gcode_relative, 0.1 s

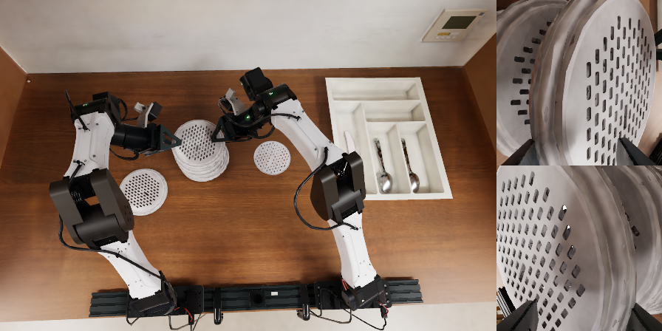R 417 96 147, -13 73 -67, 33 -61 -72, 47. L 401 226 152, 11 -75 -66, -15 -67 73, 42. Camera 35 45 931, 36 -3 -93, -3 -100 2

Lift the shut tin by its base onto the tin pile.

T1 G91 G1 X0.6 Y-0.1 Z-5.2 A-0.1 B0.1 C0.0 S46.1
T2 G91 G1 X1.4 Y-0.5 Z-1.5 A-0.2 B0.0 C0.0 S42.0
